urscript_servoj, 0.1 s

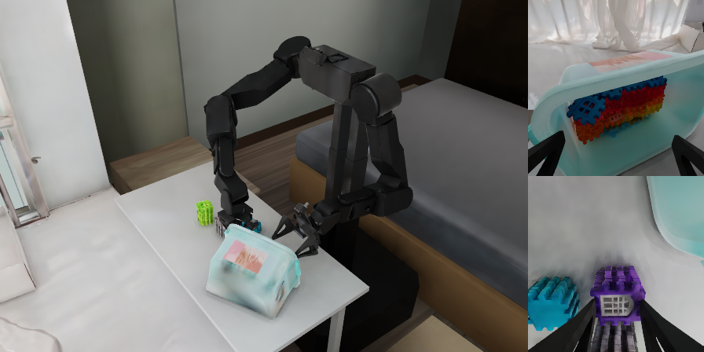R joints -69 -3 104 -54 -65 32 63, 451 76 50, 0 1 -100, 100 10 0, 44. L joints -9 -13 10 111 14 -5 -32, 414 296 139, 94 -1 -33, -2 -100 -2, 99. Camera 1037 1097 1081, -47 -68 -56, -83 56 0
servoj([-1.2072, -0.0451, 1.8140, -0.9449, -1.1350, 0.5560, 1.1021]) # right
rq_move(143) # right
servoj([-0.1617, -0.2233, 0.1705, 1.9309, 0.2523, -0.0868, -0.5670]) # left
rq_move(2) # left

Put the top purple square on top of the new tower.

servoj([-1.2273, -0.0300, 1.7997, -0.9935, -1.1586, 0.5384, 1.1368]) # right
rq_move(157) # right
